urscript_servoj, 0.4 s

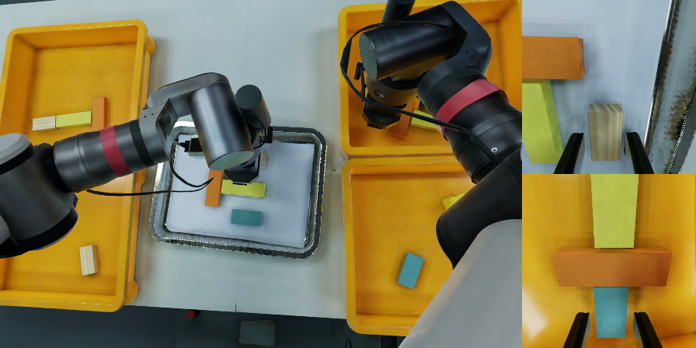R joints -58 -49 45 -59 -64 68 33, 408 -322 24, 0 1 -100, -97 25 0, 37. L joints -73 7 -64 -60 45 79 -65, 306 -65 25, 0 0 -100, 100 -8 0, 35. Camera 154 -198 720, 17 16 -97, 3 -99 -15
servoj([-1.0135, -0.8619, 0.7867, -1.0379, -1.1228, 1.1872, 0.5836]) # right
rq_move(83) # right
servoj([-1.2700, 0.1233, -1.1084, -1.0554, 0.7887, 1.3725, -1.1258]) # left
rq_move(90) # left

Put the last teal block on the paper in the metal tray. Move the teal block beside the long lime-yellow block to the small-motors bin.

servoj([-0.9417, -1.0687, 0.7656, -1.4117, -1.1671, 1.2814, 0.5631]) # right
rq_move(0) # right
servoj([-1.2817, 0.1598, -1.0993, -1.1634, 0.7990, 1.4438, -1.1701]) # left
rq_move(31) # left
